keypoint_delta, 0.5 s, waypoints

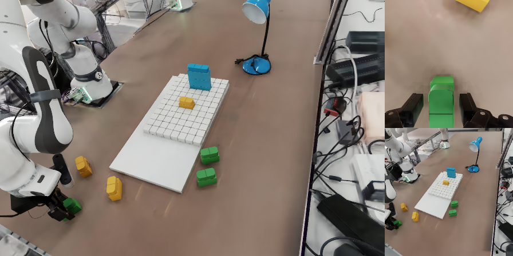R -502 693 293, 0 100 2, 59 1 -81, 49. Camera 722, -9 75 65, 99 12 0

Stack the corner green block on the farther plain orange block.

R500499499503501491497499500
